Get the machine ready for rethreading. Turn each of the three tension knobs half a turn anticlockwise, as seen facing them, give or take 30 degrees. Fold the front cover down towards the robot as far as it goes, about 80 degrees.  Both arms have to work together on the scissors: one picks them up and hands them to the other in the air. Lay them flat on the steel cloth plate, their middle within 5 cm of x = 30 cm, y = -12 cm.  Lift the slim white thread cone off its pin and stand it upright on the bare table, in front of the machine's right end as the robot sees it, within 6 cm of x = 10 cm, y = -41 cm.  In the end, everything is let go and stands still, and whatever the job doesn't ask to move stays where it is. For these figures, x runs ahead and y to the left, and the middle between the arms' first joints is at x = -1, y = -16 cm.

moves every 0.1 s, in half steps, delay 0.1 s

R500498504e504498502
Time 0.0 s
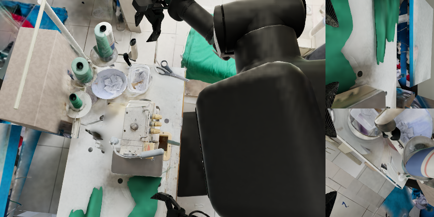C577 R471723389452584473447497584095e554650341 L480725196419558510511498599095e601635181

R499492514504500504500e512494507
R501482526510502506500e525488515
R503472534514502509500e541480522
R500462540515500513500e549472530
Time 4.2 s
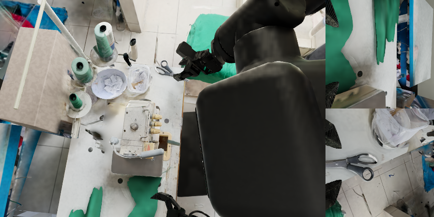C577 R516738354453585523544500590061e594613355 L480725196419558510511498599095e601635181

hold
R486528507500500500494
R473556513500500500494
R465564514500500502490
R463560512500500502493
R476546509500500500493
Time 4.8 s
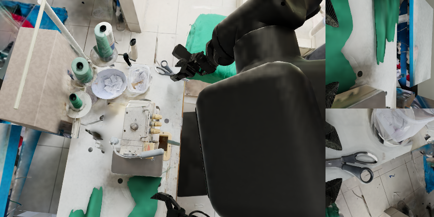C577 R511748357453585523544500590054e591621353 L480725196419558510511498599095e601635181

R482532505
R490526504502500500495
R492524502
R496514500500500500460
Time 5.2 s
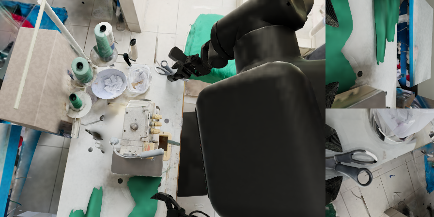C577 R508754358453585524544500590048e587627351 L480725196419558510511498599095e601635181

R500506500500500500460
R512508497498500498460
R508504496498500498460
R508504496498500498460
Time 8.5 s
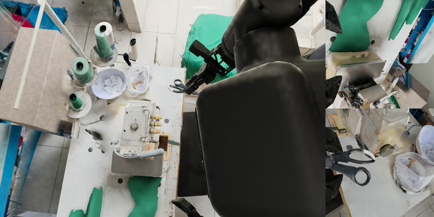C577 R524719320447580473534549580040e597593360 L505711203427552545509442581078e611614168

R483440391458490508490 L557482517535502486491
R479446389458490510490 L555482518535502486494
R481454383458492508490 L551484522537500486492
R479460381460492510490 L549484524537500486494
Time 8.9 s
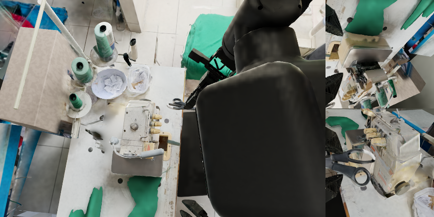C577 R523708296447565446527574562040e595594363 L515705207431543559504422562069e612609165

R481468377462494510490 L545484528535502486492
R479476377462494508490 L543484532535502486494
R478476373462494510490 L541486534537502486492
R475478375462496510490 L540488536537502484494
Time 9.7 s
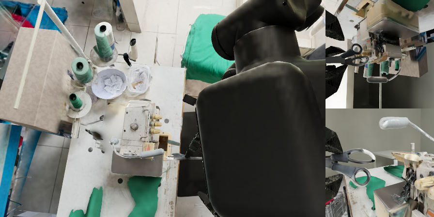C577 R521698244451519415516598513040e592624347 L531695221437515576491401512053e610609160

R479486425478498507490 L521498521520502491500
R481496475496500504490 L506506506504502494500
R486500501 L500506500
R490498502 L502506500
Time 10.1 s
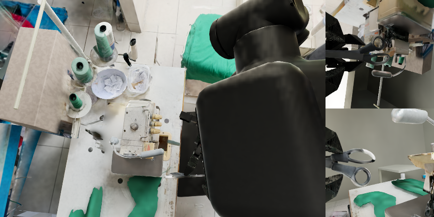C577 R520696231452506412514599500040e589634339 L534693224438507578488401499049e608612160

R490498502 L502506500
R490498502 L502506500
R492498502 L500504500
R494498502
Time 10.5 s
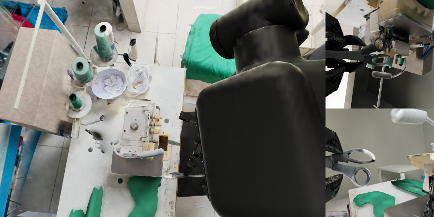C577 R519696231452506412513599500040e589634338 L535694224438508578486401499049e608612159

R496498502
hold
hold
hold
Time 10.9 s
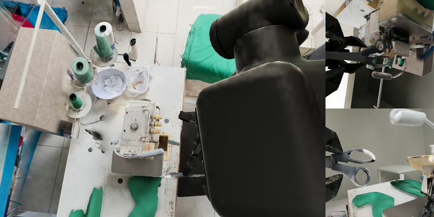C577 R519696231452506413513599500040e589634338 L534694224438508578486401499049e608612159

hold
L479500529500500500494
L458498556500500500494
L458492552502500502493
L470496535502500502495
L485500517502500500460
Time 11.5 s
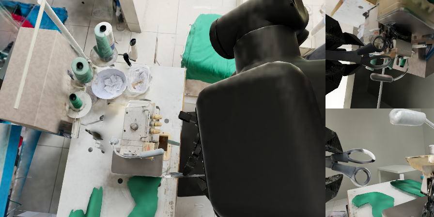C577 R519696231452506413513599500040e589634338 L528694233439509579486401500042e607616162

L496498508502500500460
L500498500500498500469
L500500500500500500479
L500500500500500500478
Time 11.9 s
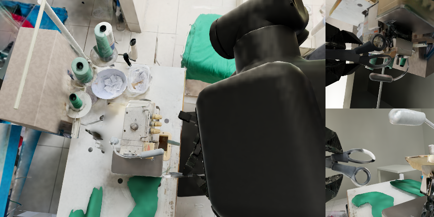C577 R519696231452506413513599500040e589634338 L527694234439508578486401499022e607617163

L502500500500500500478
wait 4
R500500500500500500517
R500500500500500500517
R500500500500500500514
R500502500500500500507
hold
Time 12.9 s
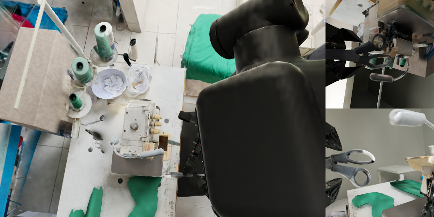C577 R518695231452506413512599500054e589634339 L527694234439508579486401499022e607617163

hold
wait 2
R511500526500500500509 L495500476
R520498555500500500509 L494500452
R523502571502500500515 L486506449486504501490
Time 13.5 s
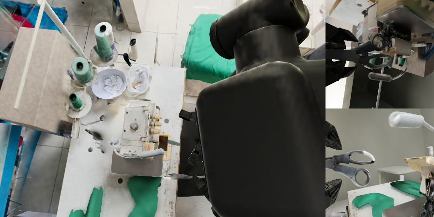C577 R520695234452505413512599499059e589632340 L527694231438508578486401499022e607616162

R523502571504500500511 L482510463474506503490
R517504567510502500515 L469508477464510508490
R513506565516502503511 L465512486456512510490
R507510558526502503509 L458508490453512512490
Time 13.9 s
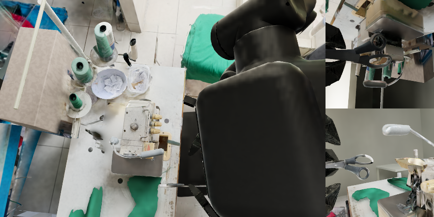C577 R523695248451509413511599504075e591625348 L522697224442524578489403521022e606613157

R504514556534504503505 L460508492453514512490
R496512550538506506505 L460508490453514512490
R492518548544506506500 L458506490453514512490
R488516546548506506505 L458508494454512510490
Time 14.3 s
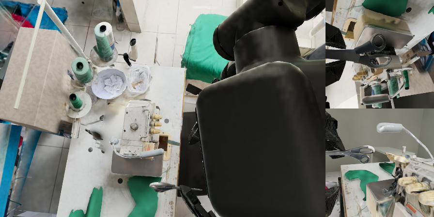C577 R522700259447529420508595530083e595615353 L514701222447547571499416555022e605610155

R488516546548506506500 L456508498454514510490
R488514544546506508505 L448510508453514512490
R486514545548506508500 L437512515453514514490
R484514545548508506505 L429514529455514512490
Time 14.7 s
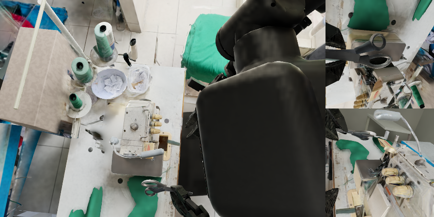C577 R520704269443553438505578562087e599608352 L506706220449567554510443581022e601615153

R482514543546508508500 L418518534455516512490
R484514541546508508505 L406520544457516514490
R484516541546508508500 L396522549457514514490
R489506520524504505500 L406526550463512512490
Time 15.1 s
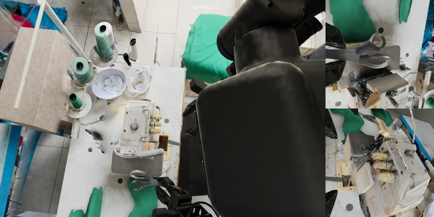C577 R517709279437568463505551586092e604606347 L491713224449580532521475595022e588634157

R496498502 L412526548472512511490
L438538535484508507490
L451540528494504506490
L473542517
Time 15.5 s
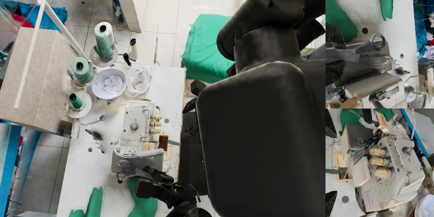C577 R516709280435569468505546589094e605606345 L477720232446582521528494596022e572649167

L477532513
L486524507
L490516506
L494506506
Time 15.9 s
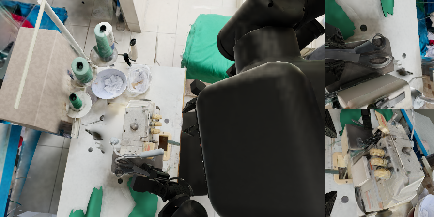C577 R516709280435569468505546589094e605606345 L474727234446582521528495596022e569651170

L498504502
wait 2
L502504500
L502504500
L502504500
L502504500
L502504500
L504504500
L504502500
L504502500
L504504500
L504502500500500498514
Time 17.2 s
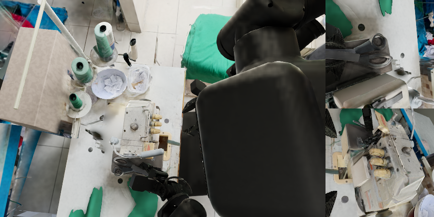C577 R516709280435569468505546589094e605606345 L472727234445581521528495596022e568652170

L504502500500500498514
L502502498500500498512
L500502496498500500506
hold
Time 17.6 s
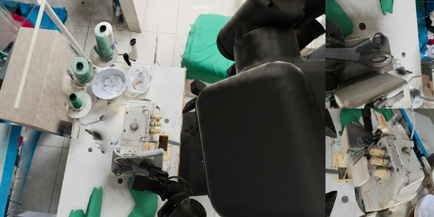C577 R516709280435569468505546589094e605606345 L473727235446582521529494596034e568652170

hold
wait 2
L514476493
L531454485
L537442472502498504509
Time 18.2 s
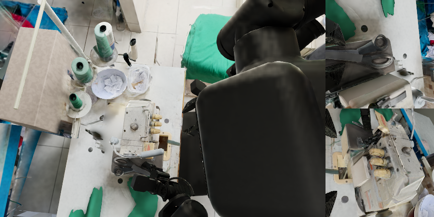C577 R516709280435569468505546589094e605606345 L475725233447582520529496596035e570650169

L542444456502496508509
L549450436501494512516
L553454422501494514512
L562456417499494512516
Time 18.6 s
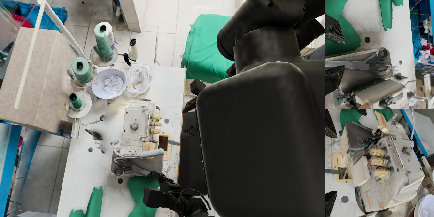C577 R516709280435569468505546589094e605606345 L483715222440578518526497597047e581639158

L564456419499494512512
L564458421501494512516
L564460419502494510512
L544478452500498504508
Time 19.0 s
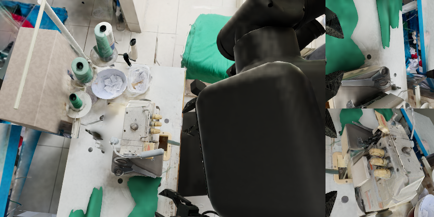C577 R516709280435569468505546589094e605606345 L494705204431571515521500598064e593617146

L521494487
L500494504
L494492506
L494492506
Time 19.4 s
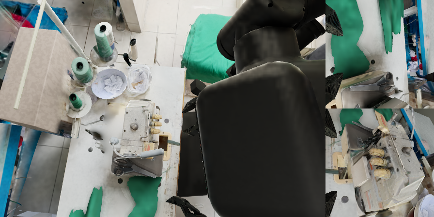C577 R516709280435569468505546589094e605606345 L498705200431571514520501598070e596608143

L496492506
L496492504
L498496502
hold
hold
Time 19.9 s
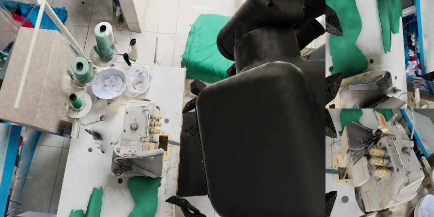C577 R516709280435569468505546589094e605606345 L498704200431571514520500598070e596608143

hold
R498504496502502498500e498506498
R490512490e492522498
R481518477504504500500e482542499
R473530471508504500500e470562501
R468532461510502500500e458576500
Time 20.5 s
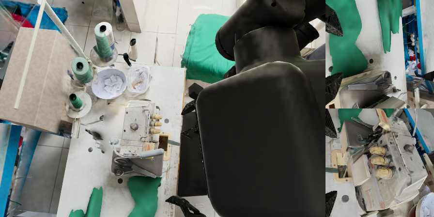C577 R514712278436572473509542590094e602612345 L498704200431571514520500598070e596608143

R460532460516502501500e444584502
R458532460518500503500e434586501
R456528464520496505500e424582503
R455524476524496505500e416576502
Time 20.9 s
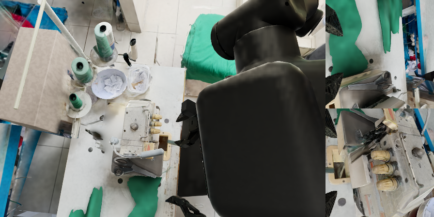C577 R508720272436575483511530595094e591627345 L498704200431571514520500598070e596608143

R455518486528496507500e414568502
R456512496528494511500e414558502
R456508504526494511500e420544502
R459504512524496511500e430534503
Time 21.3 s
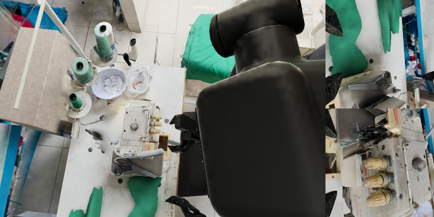C577 R501724272433575497509511599094e576640346 L498704200431571514520500598070e596608143

R468500511520498509500e446524502
R480498507512498507500e468514501
R488498499e486506501
hold
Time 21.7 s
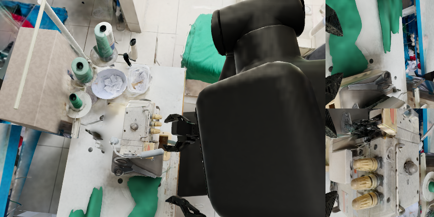C577 R496724274430571505507500600094e566644346 L498704200431571514520500598070e596608143

hold
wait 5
R486514503
R470530509
R459534512500504500500
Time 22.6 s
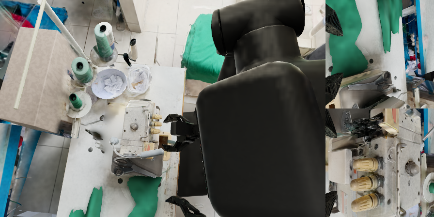C577 R494726274430571505506500600094e565645345 L498704200431571514520500598070e596608143

R460530510
R468524503
R474518503
R486510499498502502479
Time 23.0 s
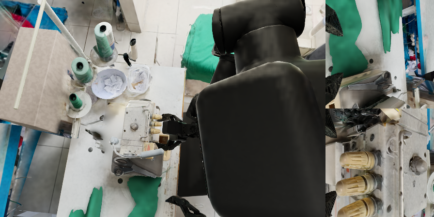C577 R488732276430571506508499600094e562647343 L498704200431571514520500598070e596608143

R494502500500502502479
R500500498500500500483
R502498500500500500491
R502496500500500500492
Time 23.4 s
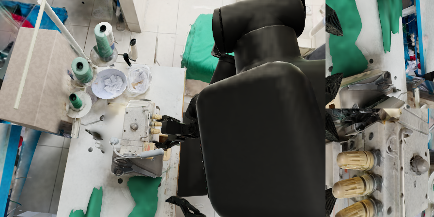C577 R487733276429571506508500600081e562647342 L498704200431571514520500598070e596608143

R500496500500500500492
hold
R508496498
R514496499
R528496497
R538498496
R546504496
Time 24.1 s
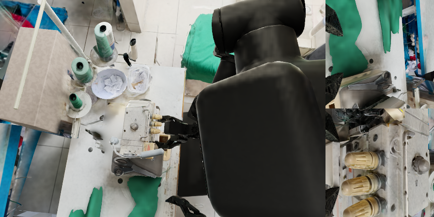C577 R490732275429570506509500600082e564647342 L498704200431571514520500598070e596608143

R552510494
R556520494
R560528495
R560536495
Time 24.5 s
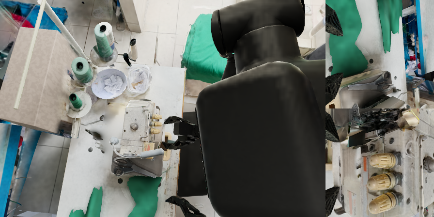C577 R498734275428569506509500600081e568646341 L498704200431571514520500598070e596608143

R556540494
R546542496
R540540498
R530538497
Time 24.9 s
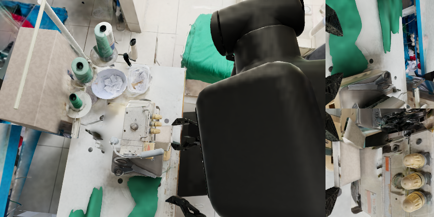C577 R507741274428570506508500600081e571646337 L498704200431571514520500598070e596608143

R526536497
R518528499
R512522499
R508516500500500498504
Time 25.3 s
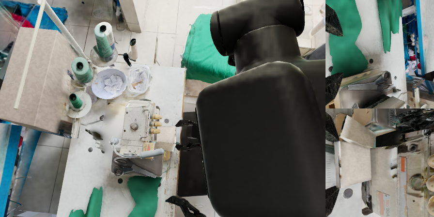C577 R511747273429570506508500600078e572647333 L498704200431571514520500598070e596608143

R504512504
R500512506
R496516506
R496510506
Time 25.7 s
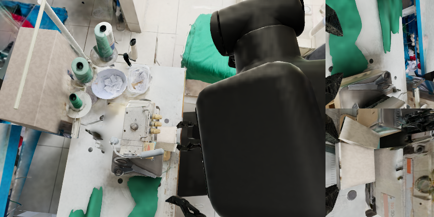C577 R512749273430571505507500600075e572648332 L498704200431571514520500598070e596608143

R496504506
R494502506
R494502506
R496500506
R496500506
R496500506
R496500506
R496500506
R496500506
R496500506
R496500506
R496500506
R496500506
R496500506500502500520
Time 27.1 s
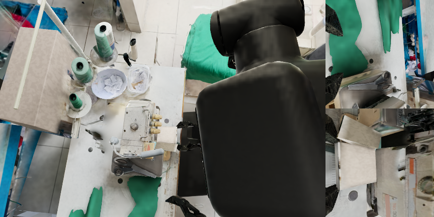C577 R512750273430571505508500600075e572648331 L498704200431571514520500598070e596608143

R496500506500502500520
R498498502500500502516
R504498494500498500507
R506502494
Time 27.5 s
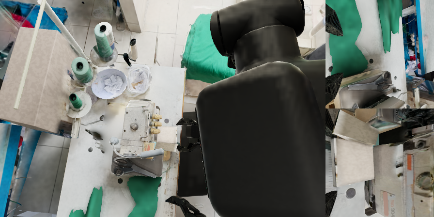C577 R511750274429570507509500600094e572648331 L498704200431571514520500598070e596608143

R504500494
hold
hold
R518476497494502502500
R534452495490504502500
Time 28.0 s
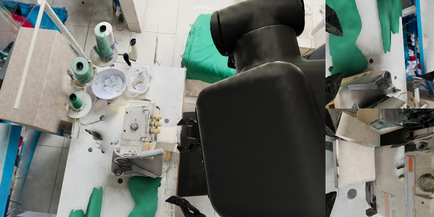C577 R511749274429570506509500600095e573647332 L498704200431571514520500598070e596608143

R536428498470508505485
R524412499452514510485
R514410507448518510475
R506412502446518510481
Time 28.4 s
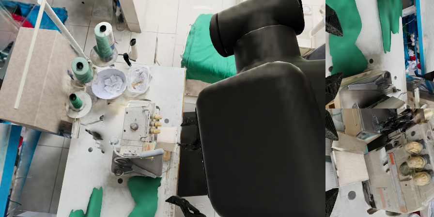C577 R515733272425566494516527595083e578642340 L498704200431571514520500598070e596608143

R488412501443518512478
R478414499443516512485
R468422499443516512480
R466430499443516512486
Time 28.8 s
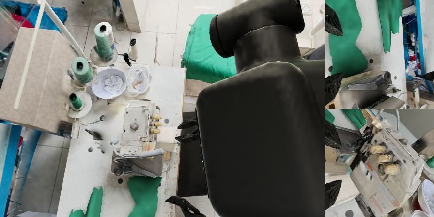C577 R511715272418553478523566572058e580636347 L498704200431571514520500598070e596608143

R470450499443516512488
R476466499442514509493
R480484499442512509494
R482492501442512509500
